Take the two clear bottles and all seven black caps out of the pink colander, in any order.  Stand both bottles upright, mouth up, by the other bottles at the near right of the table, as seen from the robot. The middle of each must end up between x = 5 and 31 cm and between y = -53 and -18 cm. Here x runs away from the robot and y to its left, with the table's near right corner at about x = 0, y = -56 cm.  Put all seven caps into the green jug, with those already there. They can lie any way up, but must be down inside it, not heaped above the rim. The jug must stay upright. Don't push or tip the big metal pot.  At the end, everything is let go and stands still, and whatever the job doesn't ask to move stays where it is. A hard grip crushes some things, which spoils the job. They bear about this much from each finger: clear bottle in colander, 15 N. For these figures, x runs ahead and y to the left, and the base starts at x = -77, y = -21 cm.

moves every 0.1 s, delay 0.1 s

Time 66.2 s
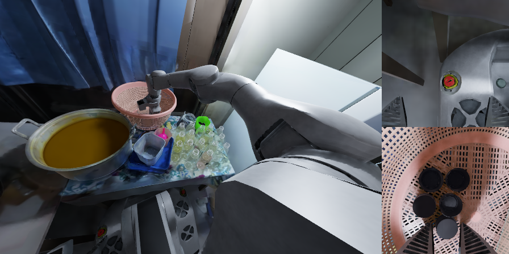C545 R464652400493599512442486580038e532540337 L439689232486594531590499545119e476559144 E470550

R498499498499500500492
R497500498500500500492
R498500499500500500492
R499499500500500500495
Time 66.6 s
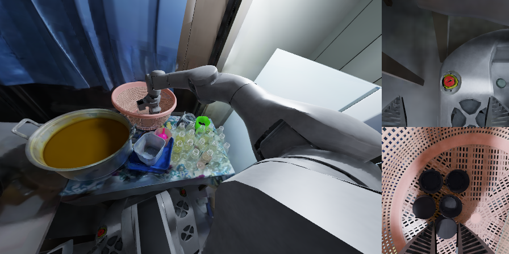C545 R464652400493599512442486580030e531540337 L439689232486594531590499545119e476559144 E470550

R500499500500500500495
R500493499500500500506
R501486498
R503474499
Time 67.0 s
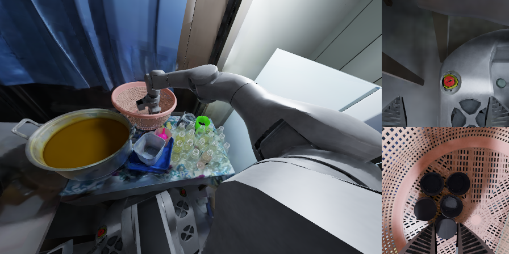C545 R463650399493599512441486580030e532539338 L439689232486594531590499545119e476559144 E470550

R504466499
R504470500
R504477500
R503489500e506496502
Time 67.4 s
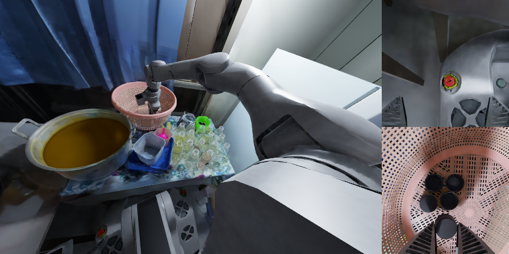C545 R464640398493599512441486580030e536531341 L439689232486594531590499545119e476559144 E470550

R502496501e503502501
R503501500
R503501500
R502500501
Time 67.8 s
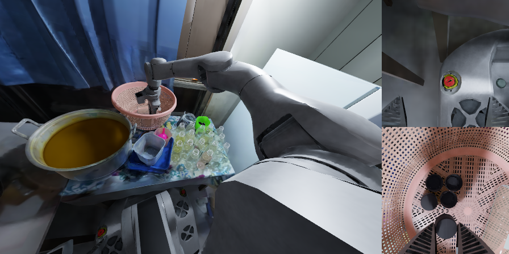C545 R464638398493599512442486580030e537530341 L439689232486594531590499545119e476559144 E470550

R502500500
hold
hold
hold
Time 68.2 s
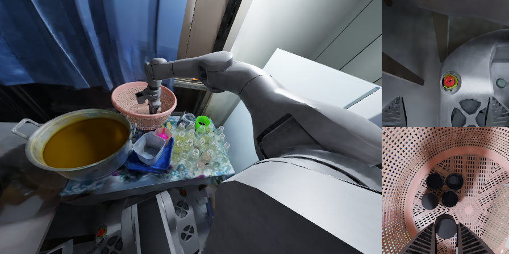C545 R465638398493599512442486580030e538530341 L439689232486594531590499545119e476559144 E470550

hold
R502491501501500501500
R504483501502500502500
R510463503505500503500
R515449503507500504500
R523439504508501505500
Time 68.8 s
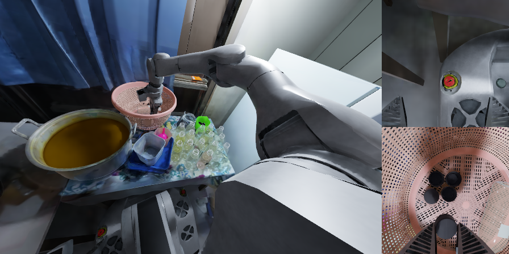C545 R467629398490598516441481579030e546523343 L439689232486594531590499545119e476559144 E470550

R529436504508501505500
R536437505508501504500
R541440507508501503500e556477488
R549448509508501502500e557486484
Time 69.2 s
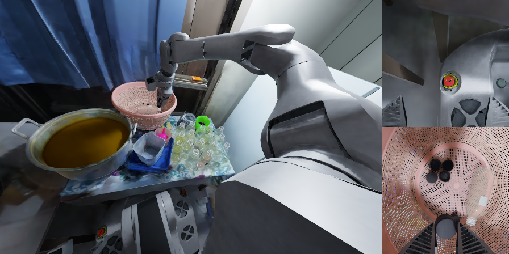C545 R480605399485595527443470576030e566508342 L439689232486594531590499545119e476559144 E470550

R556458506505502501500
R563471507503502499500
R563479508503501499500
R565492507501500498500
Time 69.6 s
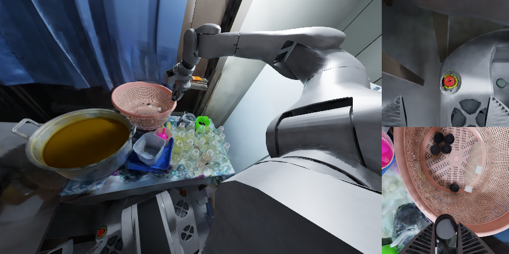C545 R503591402487593534443465575030e587505334 L439689232486594531590499545119e476559144 E470550

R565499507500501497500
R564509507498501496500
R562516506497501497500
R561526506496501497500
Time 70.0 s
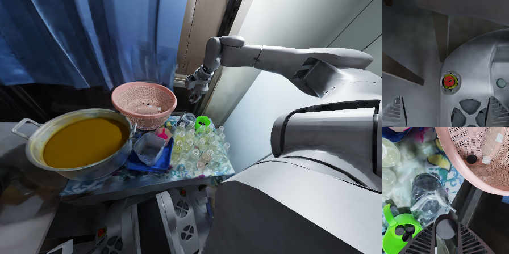C545 R530593405493594533442469575030e602510324 L439689232486594531590499545119e476559144 E470550

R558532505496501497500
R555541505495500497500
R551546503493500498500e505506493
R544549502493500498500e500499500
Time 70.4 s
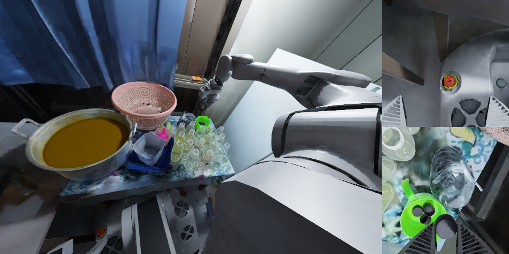C545 R554608408498596527441477578030e608518318 L439689232486594531590499545119e476559144 E470550

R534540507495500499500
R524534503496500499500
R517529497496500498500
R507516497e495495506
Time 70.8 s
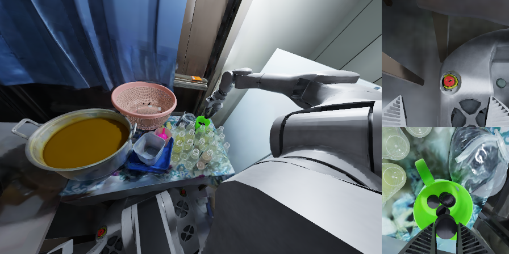C545 R567623410500598521441483579030e607518319 L439689232486594531590499545119e476559144 E470550

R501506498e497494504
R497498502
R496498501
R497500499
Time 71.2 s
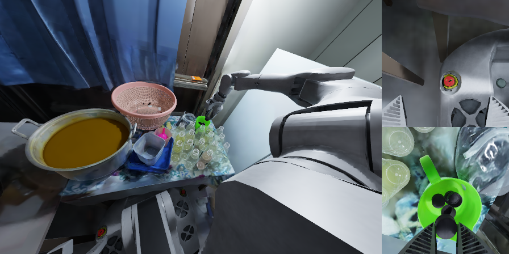C545 R569626409502598519441485579030e606517320 L439689232486594531590499545119e476559144 E470550

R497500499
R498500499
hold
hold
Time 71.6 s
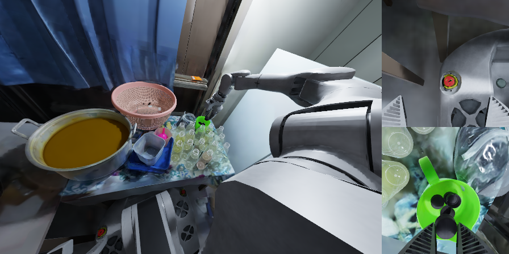C545 R569625409501598519441485579030e606517321 L439689232486594531590499545119e476559144 E470550

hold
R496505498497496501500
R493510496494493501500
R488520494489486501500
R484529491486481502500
